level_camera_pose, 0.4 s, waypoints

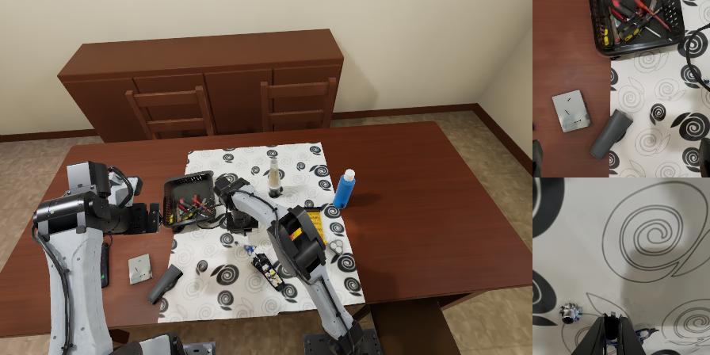R -101 831 418, 0 100 0, 100 0 8, 10. L -335 568 319, -4 90 44, 100 0 8, 97. Camera 876, -2 78 62, 100 3 0
R475708354500600500600500508010 L416642330496590544600500508097

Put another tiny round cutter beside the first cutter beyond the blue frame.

R473713354501600499600499507005 L416642330496590544600500508098
